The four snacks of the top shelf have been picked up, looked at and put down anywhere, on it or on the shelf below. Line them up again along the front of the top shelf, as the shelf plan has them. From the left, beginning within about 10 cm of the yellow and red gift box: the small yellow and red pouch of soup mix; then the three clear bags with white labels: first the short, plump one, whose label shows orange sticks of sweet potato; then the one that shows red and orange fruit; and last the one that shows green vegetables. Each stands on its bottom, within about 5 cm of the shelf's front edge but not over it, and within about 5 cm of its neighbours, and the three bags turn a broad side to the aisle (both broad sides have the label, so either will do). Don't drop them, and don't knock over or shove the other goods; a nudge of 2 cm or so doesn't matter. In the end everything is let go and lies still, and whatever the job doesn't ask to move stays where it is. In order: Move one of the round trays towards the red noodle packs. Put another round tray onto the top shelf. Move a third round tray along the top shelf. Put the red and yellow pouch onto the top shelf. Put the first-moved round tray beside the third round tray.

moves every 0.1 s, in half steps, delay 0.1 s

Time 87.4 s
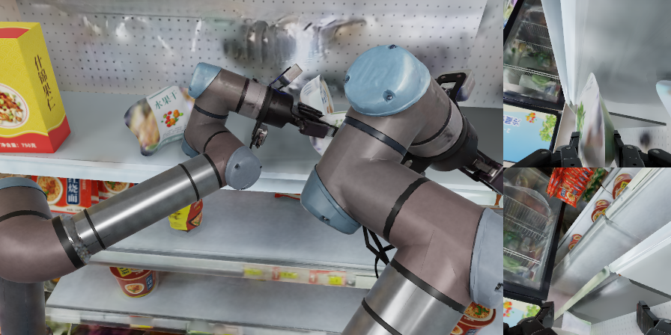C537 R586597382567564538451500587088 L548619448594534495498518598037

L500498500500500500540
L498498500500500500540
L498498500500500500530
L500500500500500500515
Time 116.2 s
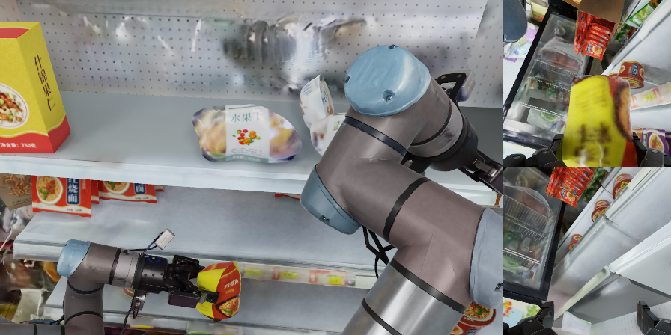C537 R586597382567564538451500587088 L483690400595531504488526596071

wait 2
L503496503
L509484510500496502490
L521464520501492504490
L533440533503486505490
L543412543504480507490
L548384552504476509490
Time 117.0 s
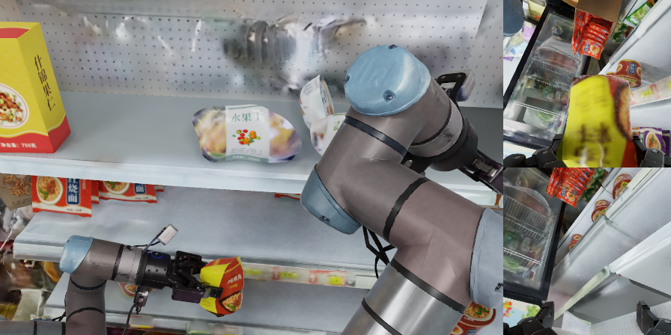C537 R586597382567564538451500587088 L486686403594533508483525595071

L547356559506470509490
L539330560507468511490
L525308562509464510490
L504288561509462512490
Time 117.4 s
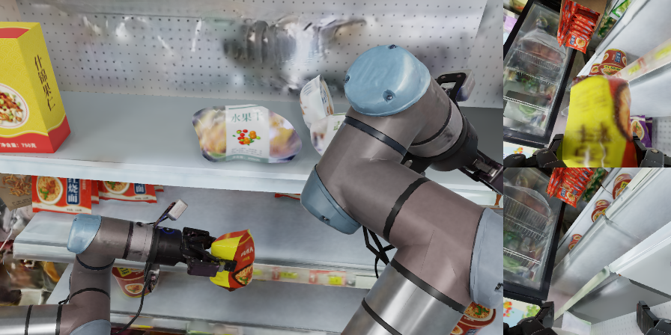C537 R586597382567564538451500587088 L492669410591537520471522593071

L482272560511460512490
L454260556513458509490
L427254555514458509490
L434310541512468505490
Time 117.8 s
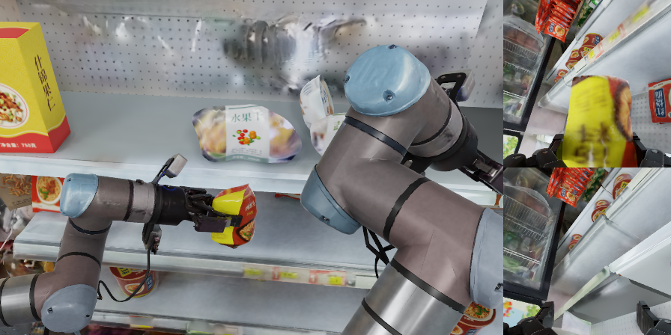C537 R586597382567564538451500587088 L490641417584540537454516588071

L413312540514468505490
L394314540514468505490
L373306543515468504490
L357304547517466504490
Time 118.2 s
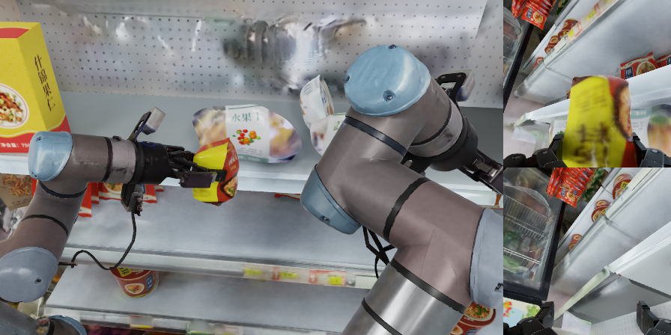C537 R586597382567564538451500587088 L480618422577540550442510581071

L349314547517468502490
L351334546516472500490
L362358542515476501490
L381388537512480499490
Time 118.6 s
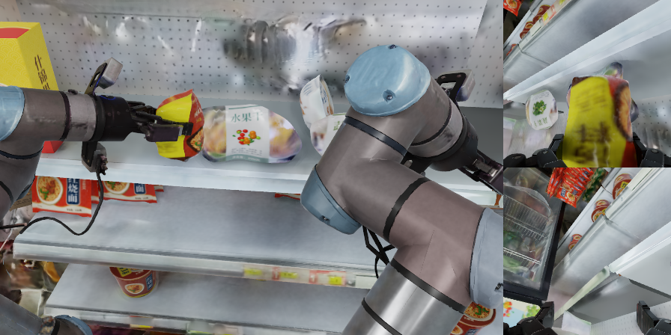C537 R586597382567564538451500587088 L463597427569536562432504574071

L410418528508486500490
L441448518506490501490
L464470511504494499490
L481484505
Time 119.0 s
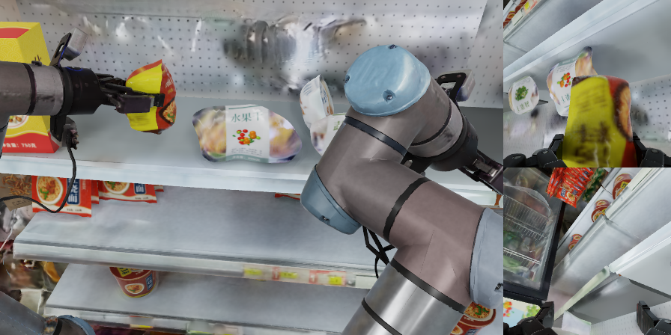C537 R586597382567564538451500587088 L453588431566534567428501570071

L488490503
L492494502
L494496501
L496498501
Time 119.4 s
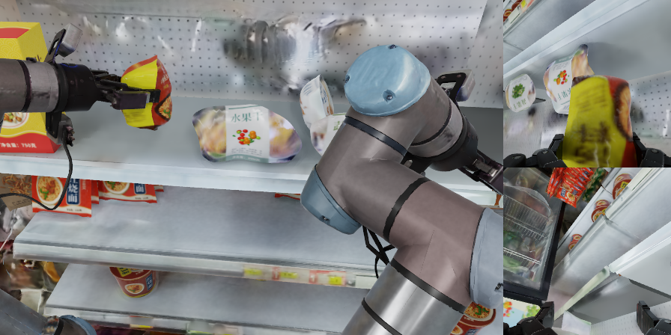C537 R586597382567564538451500587088 L452587431565534568428501569071

hold
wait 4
L492516518499490502490
L461556569499462504490
L411610633499424506490
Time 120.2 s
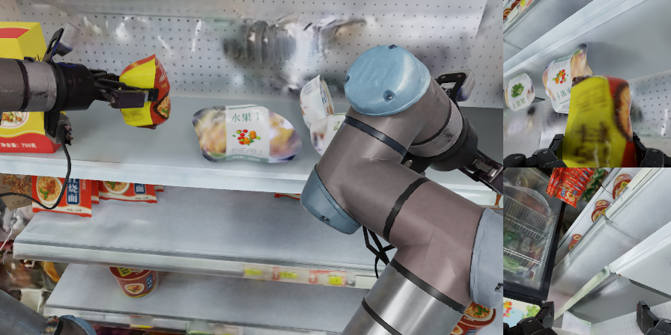C537 R586597382567564538451500587088 L451587432564534569426501567071

L347660685501386506490
L361640659503402505490
L315656664507390504490
L356614613505420505490
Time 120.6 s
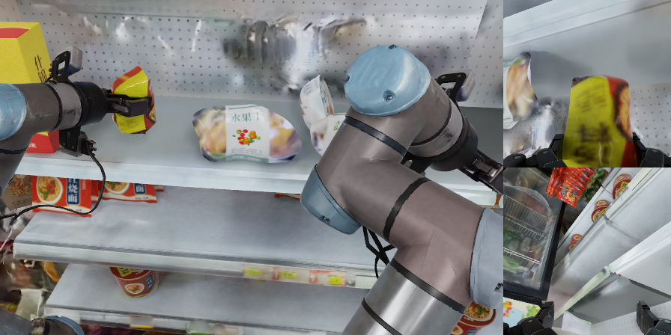C537 R586597382567564538451500587088 L436604452530535589405499532071

L332618606507416504490
L349600582507430504490
L384574557507448502490
L424550535505466503490
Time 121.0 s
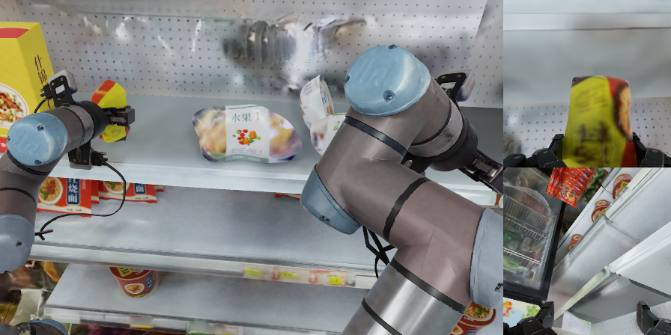C537 R586597382567564538451500587087 L417617464499532595400497500071

L457528519502482501490
L480514509502490501490
L491508504
L497504503
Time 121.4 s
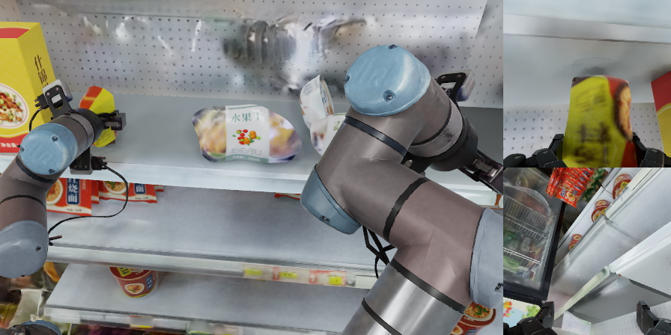C537 R586597382567564538451500587087 L412620466492531595400496493071

hold
hold
hold
hold
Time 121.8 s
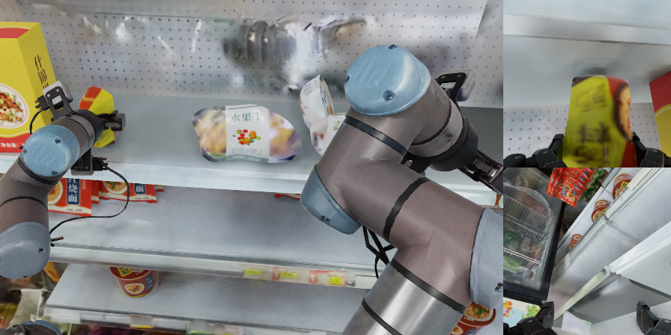C537 R586597382567564538451500587087 L411621466491530595400496492071

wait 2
L502500500500502500517
L502500500500502500517
L500500500500502500517
L500500500500500500517
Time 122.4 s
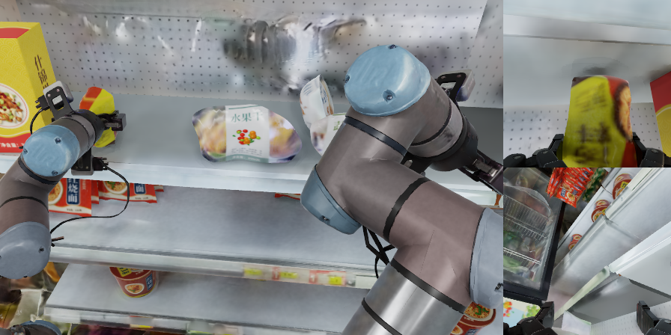C537 R586597382567564538451500587087 L412621466491530595400496492071

L498500500500500500516
hold
hold
hold
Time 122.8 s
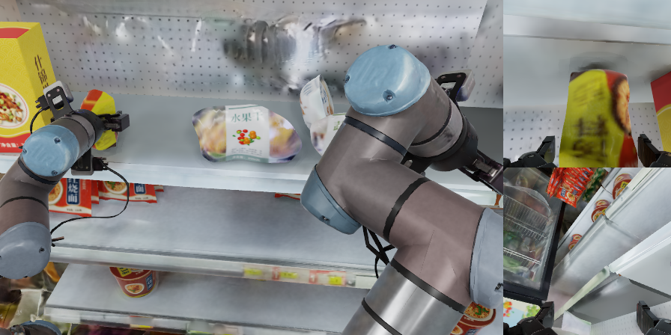C537 R586597382567564538451500587087 L411621466491531595400496492088

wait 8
L503492495496502501500
L509470486488512503500
L513440468479526505500
L515408443467542508500
L508386416459554510500
